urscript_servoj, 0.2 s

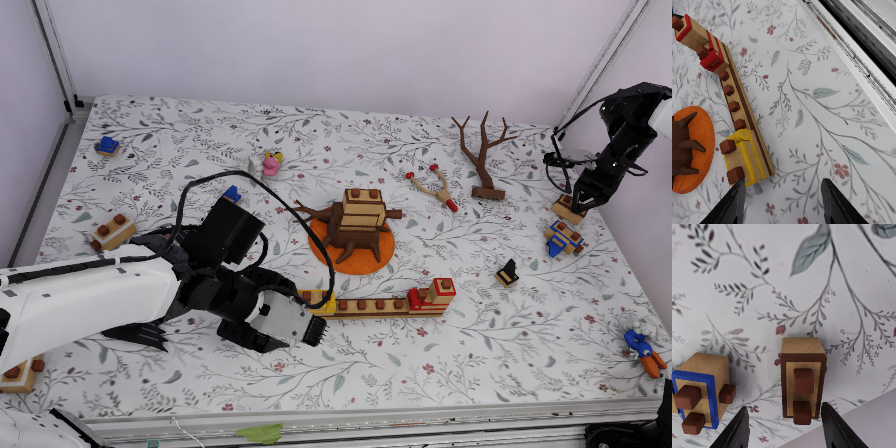R joints -7 143 131 -81 -1 -56, 467 -472 55, -4 3 -100, 72 -69 -5, 53. L joints -37 79 37 -19 32 78, 184 148 85, 3 -68 -74, -82 40 -40, 53. Camera -122 206 699, 62 -18 -77, -10 -98 15
servoj([-0.1139, 2.5023, 2.2945, -1.4169, -0.0118, -0.9687]) # right
rq_move(114) # right
servoj([-0.6448, 1.3749, 0.6439, -0.3267, 0.5525, 1.3564]) # left
rq_move(112) # left

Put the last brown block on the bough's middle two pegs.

servoj([-0.1407, 2.4723, 2.2621, -1.3728, 0.0078, -1.0039]) # right
rq_move(112) # right
rq_move(113) # left
